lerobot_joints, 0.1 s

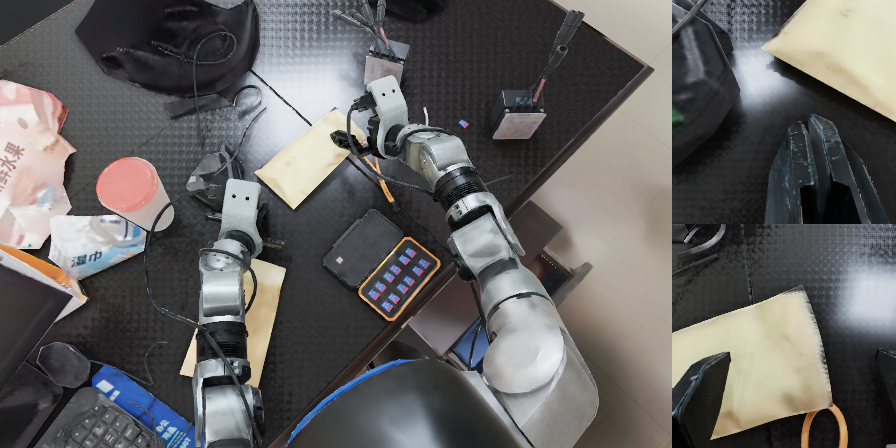R joints -48 -31 -1 55 32 29 21, 439 -250 33, 80 18 -58, 1 -96 -28, 80. L joints -51 3 -21 43 -6 28 -21, 409 -48 9, 58 -58 -57, -69 -72 2, 0. Camera 85 13 722, 30 -19 -93, -54 -84 0
{"right_j1.pos": -47.9, "right_j2.pos": -30.7, "right_j3.pos": -1.1, "right_j4.pos": 55.4, "right_j5.pos": 32.1, "right_j6.pos": 28.9, "right_j7.pos": 20.9, "right_grip.pos": 98, "left_j1.pos": -50.8, "left_j2.pos": 2.8, "left_j3.pos": -20.8, "left_j4.pos": 43.5, "left_j5.pos": -5.9, "left_j6.pos": 27.9, "left_j7.pos": -20.8, "left_grip.pos": 0}

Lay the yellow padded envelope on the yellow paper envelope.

{"right_j1.pos": -50.5, "right_j2.pos": -28.4, "right_j3.pos": -0.2, "right_j4.pos": 63.4, "right_j5.pos": 30.3, "right_j6.pos": 24.2, "right_j7.pos": 23.1, "right_grip.pos": 100, "left_j1.pos": -52.5, "left_j2.pos": 0.4, "left_j3.pos": -20.9, "left_j4.pos": 50.5, "left_j5.pos": -5.3, "left_j6.pos": 22.7, "left_j7.pos": -19.2, "left_grip.pos": 0}
